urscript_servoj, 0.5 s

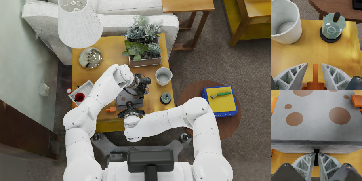R joints -27 -83 -28 -88 115 -16 -65, 393 57 40, 58 5 -82, 9 -100 0, 9. L joints 38 -73 -21 -52 -9 22 -54, 496 -42 73, 4 -50 -86, -100 -9 0, 25. Camera -11 26 1423, 35 0 -94, -4 -100 -1
servoj([-0.4763, -1.4409, -0.4875, -1.5359, 2.0155, -0.2800, -1.1340]) # right
rq_move(234) # right
servoj([0.6574, -1.2783, -0.3632, -0.9009, -0.1613, 0.3902, -0.9497]) # left
rq_move(195) # left

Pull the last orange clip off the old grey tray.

rq_move(255) # right
servoj([0.6600, -1.2760, -0.3631, -0.9062, -0.1605, 0.3897, -0.9445]) # left
rq_move(255) # left
